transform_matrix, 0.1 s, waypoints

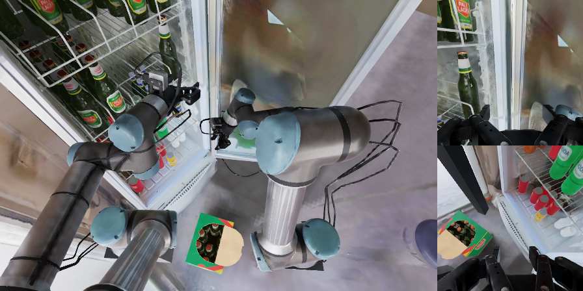R 432 23 764, -15 36 -92, 92 39 0, 52. L 418 122 1167, 90 -29 -31, -31 -95 0, 87. Camera -128 -7 1695, 51 1 -86, 5 -100 2
right matrix: -0.359 0.921 -0.151 0.432 0.847 0.390 0.362 0.023 0.392 0.002 -0.920 0.764; gripper: 0.052
left matrix: 0.300 -0.308 0.903 0.418 -0.094 -0.951 -0.294 0.122 0.949 0.003 -0.314 1.167; gripper: 0.087

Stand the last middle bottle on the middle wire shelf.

right matrix: -0.490 0.847 -0.208 0.379 0.779 0.532 0.333 0.058 0.392 0.001 -0.920 0.648; gripper: 0.053
left matrix: 0.304 -0.301 0.904 0.417 -0.092 -0.953 -0.287 0.121 0.948 0.004 -0.317 1.166; gripper: 0.088
